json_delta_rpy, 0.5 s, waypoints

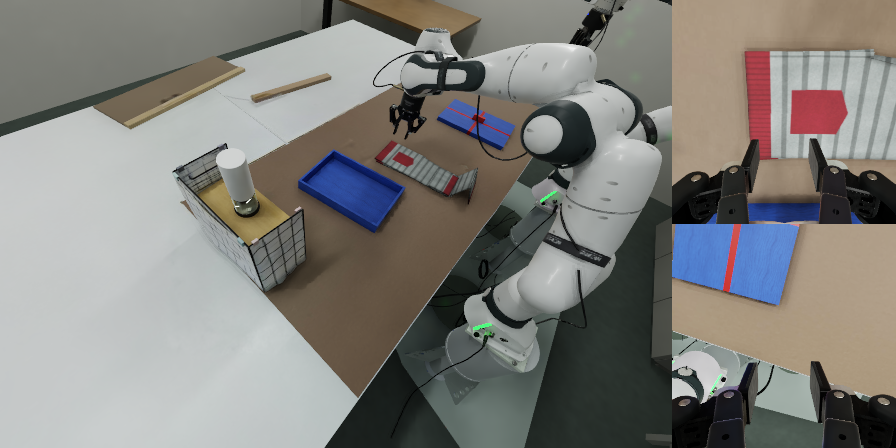R 311 -571 327, 0 0 -100, 34 -94 0, 40. L 614 106 111, 0 -1 -100, -99 -14 1, 45. Camera 264 981 717, 32 -49 -81, -74 -66 11

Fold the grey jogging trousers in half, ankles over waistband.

{"right": {"position": {"x": -0.1, "y": 0.0, "z": 0.1}}, "left": {"position": {"x": 34.6, "y": 3.8, "z": -53.0}, "rotation": {"roll": 0.7, "pitch": -0.7, "yaw": -0.4}}}
